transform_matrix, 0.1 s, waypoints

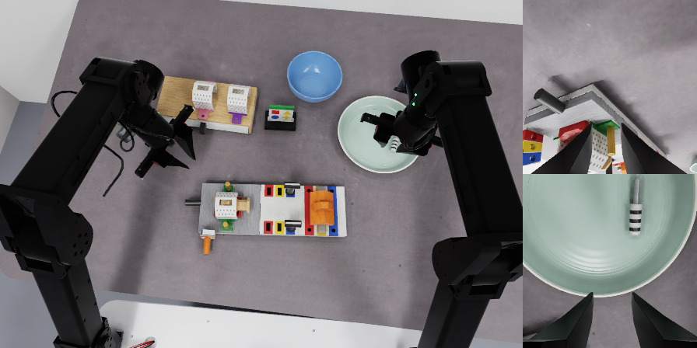R 446 -244 97, 1 0 -100, -27 -96 0, 30. L 377 180 86, -21 -44 -87, 90 -45 1, 22. Camera 144 5 763, 31 3 -95, 9 -100 0
right matrix: 0.963 -0.271 0.008 0.446 -0.271 -0.963 -0.002 -0.244 0.008 0.000 -1.000 0.097; gripper: 0.030
left matrix: 0.391 0.895 -0.213 0.377 0.777 -0.445 -0.444 0.180 -0.493 0.009 -0.870 0.086; gripper: 0.022

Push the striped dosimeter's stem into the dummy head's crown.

right matrix: 0.960 -0.279 0.000 0.467 -0.279 -0.960 -0.001 -0.265 0.001 0.001 -1.000 0.084
left matrix: 0.397 0.895 -0.202 0.379 0.785 -0.445 -0.431 0.183 -0.475 0.013 -0.880 0.085
